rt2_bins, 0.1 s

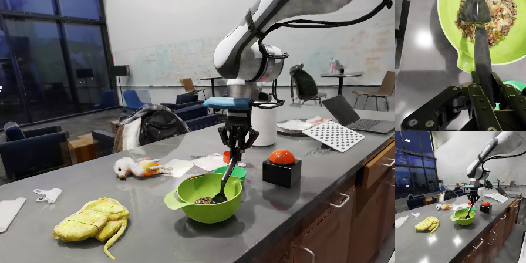R 468 -51 153, -3 21 -98, 99 17 0, 20. Camera 16 478 428, 74 -62 -26, -66 -75 -7

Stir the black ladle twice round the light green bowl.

0 130 123 128 128 128 128 254
